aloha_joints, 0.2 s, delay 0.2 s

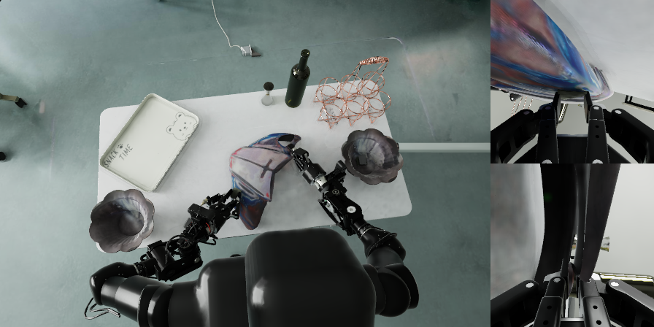R joints 17 -10 47 55 -54 6 22, 480 -149 66, 86 46 -20, 19 6 98, 10. L joints -13 32 -17 -102 120 14 21, 315 81 76, 71 -56 -42, 47 83 -31, 33. Camera 74 49 1166, 31 -1 -95, -8 -100 -1
[-0.226, 0.554, -0.291, -1.787, 2.102, 0.252, 0.372, 0.37, 0.302, -0.176, 0.819, 0.968, -0.949, 0.110, 0.381, 0.11]

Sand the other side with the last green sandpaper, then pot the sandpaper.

[-0.226, 0.560, -0.296, -1.792, 2.093, 0.250, 0.371, 0.00, 0.297, -0.177, 0.812, 0.963, -0.949, 0.113, 0.366, 0.00]
